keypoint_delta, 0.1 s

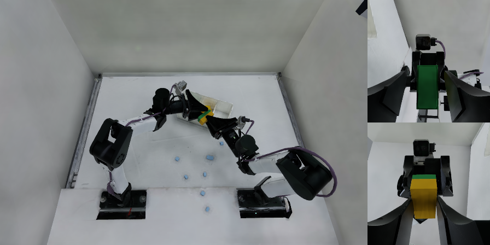R 108 738 464, -50 -17 85, -9 99 14, 31. L 84 734 502, 98 7 20, 10 -99 -14, 58. Camera 963, 0 86 52, 100 0 0

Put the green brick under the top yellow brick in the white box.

R500500500496531504502470495 L500485493497541497507456485
